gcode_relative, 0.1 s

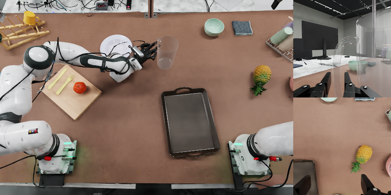R 520 -545 477, -10 1 -99, 8 -100 -2, 89. L 621 -35 112, 63 -77 12, -77 -63 -1, 27. Camera -89 14 1026, 36 2 -93, 0 -100 -2

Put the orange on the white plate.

T2 G91 G1 X-2.0 Y2.3 Z0.2 A0.0 B0.0 C0.0 S27.4
